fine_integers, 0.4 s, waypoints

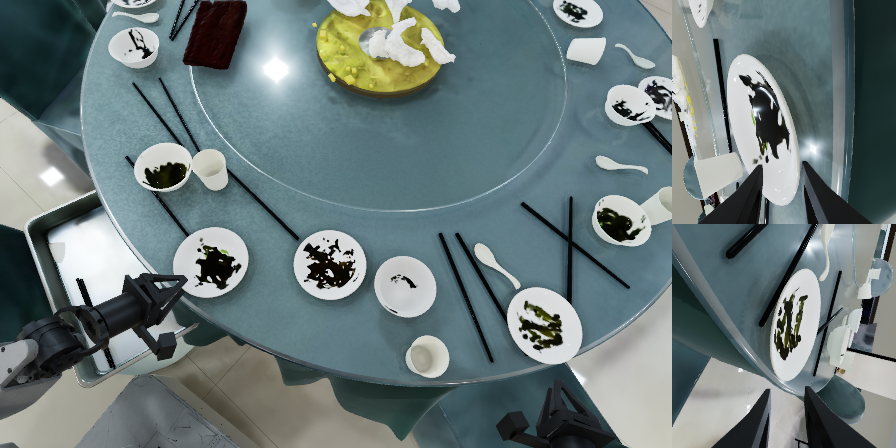R 650 -547 67, 82 27 -50, 47 15 87, 23. L 425 97 34, 80 -15 -58, -57 8 -82, 26. Camera 421 -213 737, 36 19 -91, 57 -82 5
65024,-54665,6653,13540,18642,10804,2290,42541,9657,3404,-15379,18036,-9511,2634

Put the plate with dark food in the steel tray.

65028,-54666,6659,13540,18642,10804,2442,43734,9386,2531,-15501,18165,-9394,0
